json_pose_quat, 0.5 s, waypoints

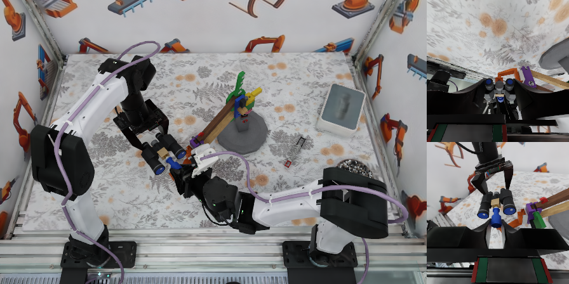R 193 85 162, 77 63 -10, 60 -77 -23, 24. L 283 161 151, -5 -9 -100, 62 -79 4, 65. Camera -177 -3 948, 50 -1 -87, 0 -100 1
{"right": {"position": [0.193, 0.085, 0.162], "rotation": [0.297, -0.722, -0.165, -0.603], "gripper": 0.024}, "left": {"position": [0.283, 0.161, 0.151], "rotation": [0.033, 0.944, 0.326, -0.037], "gripper": 0.065}}

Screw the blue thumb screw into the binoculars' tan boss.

{"right": {"position": [0.191, 0.087, 0.160], "rotation": [0.205, -0.694, -0.261, -0.639], "gripper": 0.000}, "left": {"position": [0.282, 0.160, 0.151], "rotation": [0.033, 0.944, 0.326, -0.039], "gripper": 0.025}}
